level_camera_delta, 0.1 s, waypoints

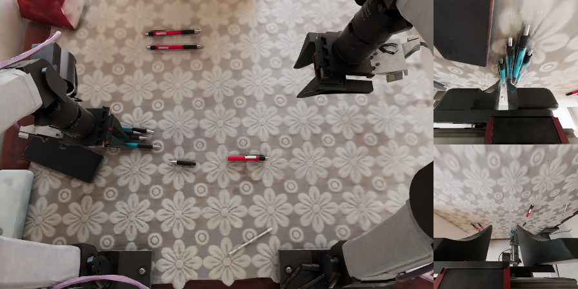R 169 473 266, -12 99 -2, 1 -2 -100, 60. L -208 588 176, 14 99 -5, 7 4 100, 14. Camera 609, 0 96 28, 100 0 0

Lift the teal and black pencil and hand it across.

R500500499500501501501 L500497488499499501500
